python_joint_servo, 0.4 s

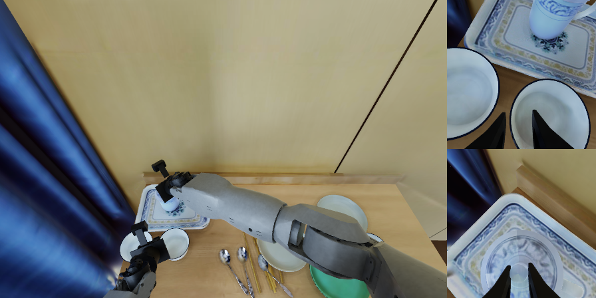R joints -50 1 81 54 -65 -31 -12, 638 294 146, 43 51 -74, 71 -70 -8, 16. L joints -23 25 -8 -111 55 26 -38, 441 297 110, 68 12 -72, 34 -93 17, 25. Torso joints -170. Base. Camera 157 60 878, 69 1 -73, 0 -100 -1
right.servo_j([-0.866, 0.020, 1.407, 0.949, -1.130, -0.544, -0.218])
right.gripper.move(0.016)
left.servo_j([-0.406, 0.445, -0.148, -1.938, 0.962, 0.452, -0.669])
left.gripper.move(0.025)
torso.move(-0.170)
base.move(0.000, 0.000, 0.000)

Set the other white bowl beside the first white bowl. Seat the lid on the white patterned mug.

right.servo_j([-0.868, 0.025, 1.408, 0.938, -1.128, -0.540, -0.216])
right.gripper.move(0.034)
left.gripper.move(0.026)
